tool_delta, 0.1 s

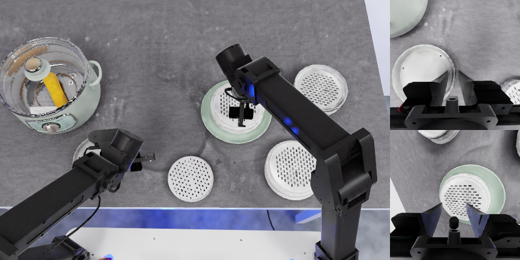R 106 799 420, 4 94 35, -9 35 -93, 58. L -205 856 267, -7 89 45, 99 2 12, 25. Camera 884, -2 93 37, 100 2 0

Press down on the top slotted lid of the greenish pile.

R498492510498498498502 L500500500500500500499
